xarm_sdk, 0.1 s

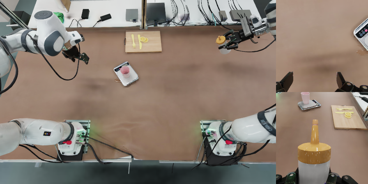R 577 -531 225, 3 72 -70, 100 0 5, 45. L 447 432 230, 1 2 -100, -18 -98 -2, 84. Camera -17 32 929, 33 2 -94, 0 -100 -2
right.set_servo_cartesian([577.4, -530.9, 224.8, 175.9, -45.8, 93.1])
right.set_gripper_position(447)
left.set_servo_cartesian([447.1, 431.7, 229.8, -178.6, -0.6, -10.6])
left.set_gripper_position(847)

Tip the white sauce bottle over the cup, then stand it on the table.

right.set_servo_cartesian([563.5, -498.7, 228.3, 176.8, -41.0, 91.0])
right.set_gripper_position(49)
left.set_servo_cartesian([438.4, 464.3, 242.8, -180.2, 0.2, -5.0])
left.set_gripper_position(850)
